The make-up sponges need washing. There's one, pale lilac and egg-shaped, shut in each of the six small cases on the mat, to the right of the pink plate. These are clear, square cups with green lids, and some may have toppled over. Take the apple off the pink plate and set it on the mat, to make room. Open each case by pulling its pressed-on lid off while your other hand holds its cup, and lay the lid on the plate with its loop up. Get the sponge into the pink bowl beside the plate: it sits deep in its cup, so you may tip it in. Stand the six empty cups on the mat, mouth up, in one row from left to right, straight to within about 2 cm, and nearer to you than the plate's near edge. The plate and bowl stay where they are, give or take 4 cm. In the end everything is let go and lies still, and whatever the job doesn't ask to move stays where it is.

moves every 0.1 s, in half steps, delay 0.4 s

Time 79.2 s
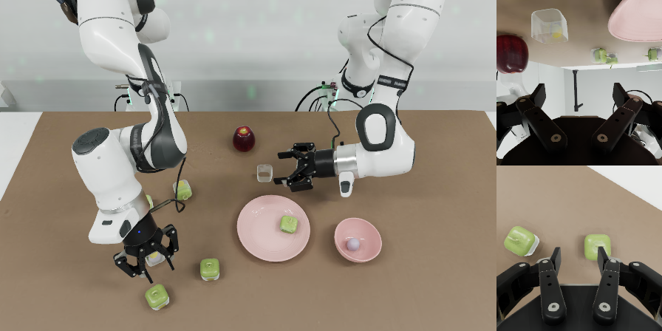C553 R453694316526589462417500444056e418602452 L518690389409538515482497402088e604591471

R501506476 L510500504506506496500
R501506476 L510500504506506496500
R501508476 L510500504506506496500
R501508476 L510500504506506496500
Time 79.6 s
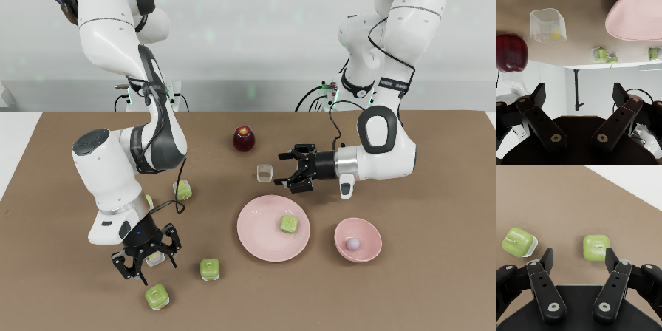C553 R453694315526589461417500445068e418603451 L518690389409538516481497402088e604592470

R501508478 L510500504506506496500
R502506480 L508500504506506496500
R502504482 L504500502504504496500
R502502486
R504502490 L496502502
R504502492 L496502504
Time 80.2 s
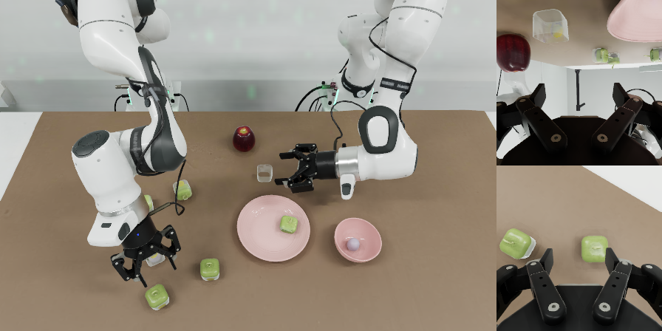C553 R452694314526588461417500445068e418603451 L519690389409538518480498402088e604592470

R504502492 L496502504
R504502492 L496500504
R504502492 L496500504
R504502492 L496500504
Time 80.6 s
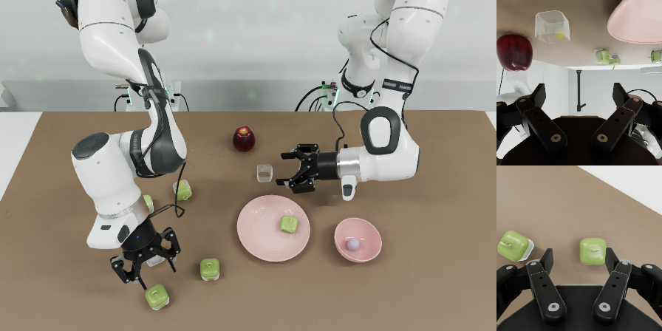C553 R452695313525588461416499445068e418604450 L520690389410539519479500402088e604592469

R504502494 L496500504
R502502494 L496500504
R502502496 L496500502
hold
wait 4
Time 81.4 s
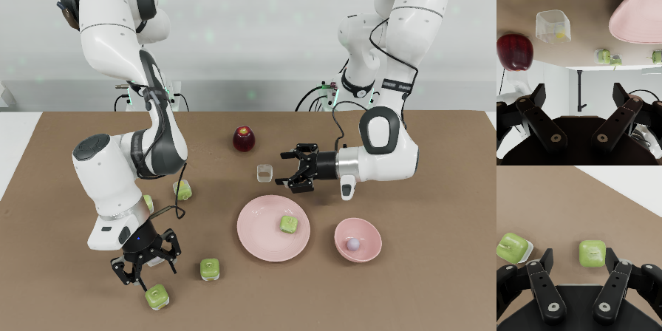C553 R453695312525588460417499445068e419605450 L520690389410539520478500402088e604592469

hold
hold
R496504496
R490508490
R484520484
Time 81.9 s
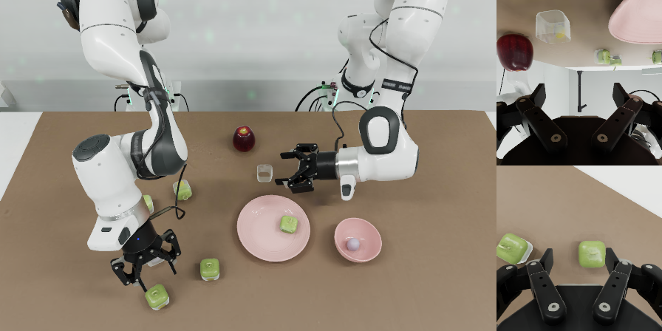C553 R453695312525588460416499445068e419605449 L520690389410539520478500402088e604592469

R481532478
R481542476
R483544476
R485540478
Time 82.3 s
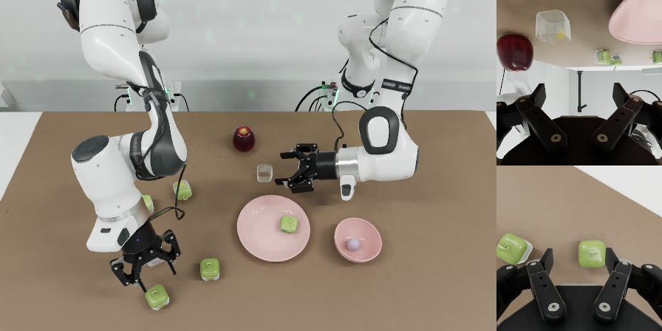C553 R452695312525588461416500445068e419605449 L520690389410539520478500402088e604592469

R488528482498494498500
R492520486496494498500
R494514488496494498500
R498514492496494498500
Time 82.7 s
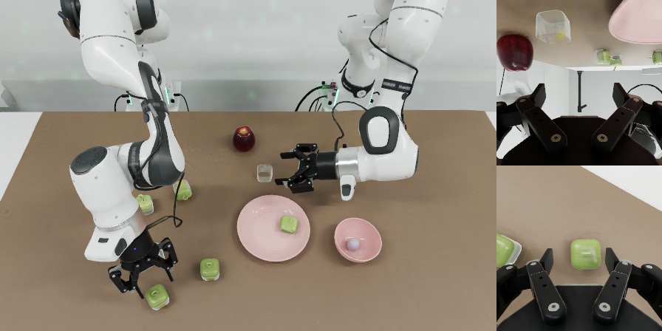C553 R450701310525589462415500447068e419609446 L520690389410539520478500402088e604592469

R500514494494496498500
R500510494494496498500
R500512494494496500500
R498512496494494500500
